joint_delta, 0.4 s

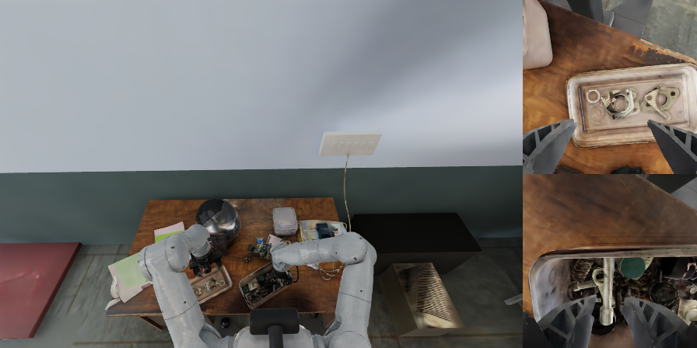R joints -164 69 135 -105 -23 -31 38, 349 -59 88, -1 1 -100, -45 89 1, 28. L joints 139 69 -90 -96 -9 -43 -19, 357 273 140, -21 -8 -98, -35 94 0, 70. Camera -71 31 1301, 68 -1 -74, -2 -100 0

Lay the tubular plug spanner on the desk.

R513521477505504509481499 L500500500500500500500499
